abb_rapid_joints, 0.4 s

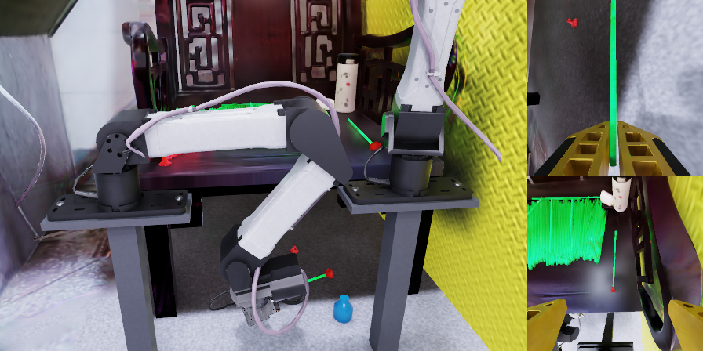R joints -14 76 98 -83 -6 -10, 274 -278 657, 50 -1 -87, -3 -100 -1, 94. L joints -92 177 48 53 -45 -9, 112 3 63, 71 -20 -68, -70 -30 -64, 4. Camera -581 75 638, 92 -10 -39, -11 -99 0
T_ROB_R: MoveAbsJ [-13.8,76.0,97.9,-82.8,-5.9,-10.2], vmax, fine, tool0;
T_ROB_R: g_MoveTo 94.0;
T_ROB_L: MoveAbsJ [-92.3,176.9,47.8,53.1,-45.3,-9.4], vmax, fine, tool0;
T_ROB_L: g_MoveTo 4.4;

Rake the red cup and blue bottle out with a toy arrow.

T_ROB_L: MoveAbsJ [-92.2,174.6,48.7,53.1,-45.0,-10.5], vmax, fine, tool0;
T_ROB_L: g_MoveTo 0.0;
